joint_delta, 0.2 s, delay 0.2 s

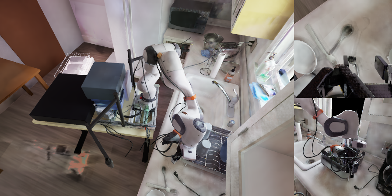R joints -24 9 -39 -122 -12 135 -11, 235 -539 169, -17 -21 -96, 65 71 -27, 49. Camera 93 -809 1097, -8 61 -79, 99 13 0

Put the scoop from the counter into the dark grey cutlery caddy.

R425551508455716615488499
